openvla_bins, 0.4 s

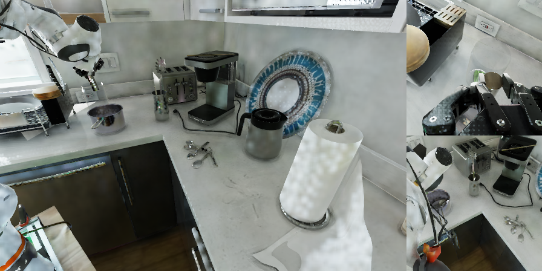R -563 -300 980, -47 26 84, 66 -54 53, 32. Camera 527, -1 -85 -53

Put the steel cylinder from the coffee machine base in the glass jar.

117 124 130 127 124 135 0
